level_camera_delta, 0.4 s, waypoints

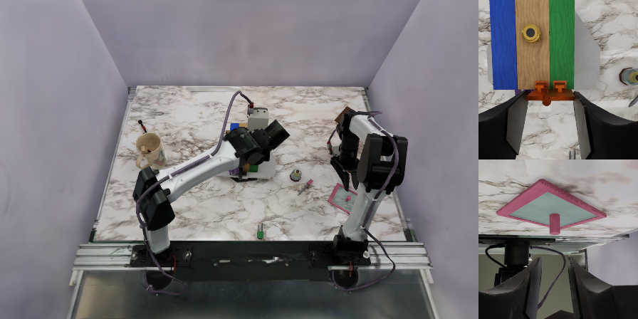R 411 882 394, 10 86 -49, 98 0 21, 31. L 48 747 460, 2 70 71, 100 1 -4, 51. Camera 951, 1 87 50, 100 -1 0

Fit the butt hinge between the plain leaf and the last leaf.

R500500500500500500499 L500516501500500500459
